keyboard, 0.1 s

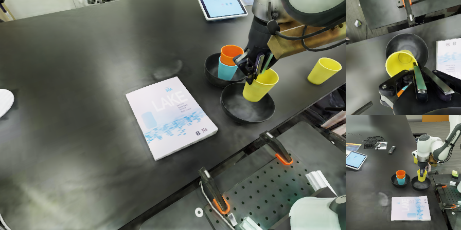R 222 305 349, 14 99 3, -94 14 -30, 5. Camera 469, 3 81 59, 100 -3 0

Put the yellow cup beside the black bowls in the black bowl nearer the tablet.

> x4
